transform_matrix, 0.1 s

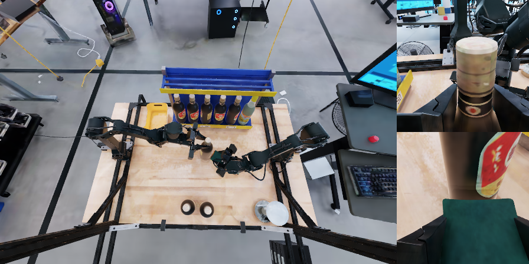R -17 -88 67, 40 71 -59, 88 -48 2, 51. L 15 -33 199, -10 -98 -17, -99 11 0, 28. Camera -252 7 929, 41 1 -91, 2 -100 0
right matrix: 0.267 0.879 0.396 -0.017 0.521 -0.477 0.708 -0.088 0.811 0.017 -0.585 0.067; gripper: 0.051
left matrix: -0.023 -0.994 -0.103 0.015 -0.173 0.106 -0.979 -0.033 0.985 -0.004 -0.175 0.199; gripper: 0.028

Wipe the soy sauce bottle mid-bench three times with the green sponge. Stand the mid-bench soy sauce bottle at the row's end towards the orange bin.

right matrix: 0.269 0.874 0.404 -0.016 0.517 -0.485 0.706 -0.089 0.813 0.019 -0.583 0.128; gripper: 0.011
left matrix: -0.026 -0.993 -0.113 0.014 -0.192 0.116 -0.975 -0.033 0.981 -0.004 -0.193 0.195; gripper: 0.000
